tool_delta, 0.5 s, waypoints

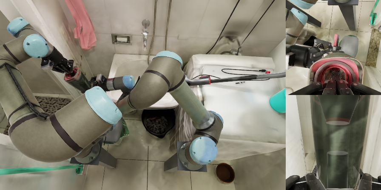R -358 826 504, -96 28 5, 6 1 100, 65. L -380 686 507, 30 95 -2, -95 29 -8, 1. Camera 1857, 1 88 48, 100 -1 0

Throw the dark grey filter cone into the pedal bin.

R499499500501500498460 L500500506500500500542
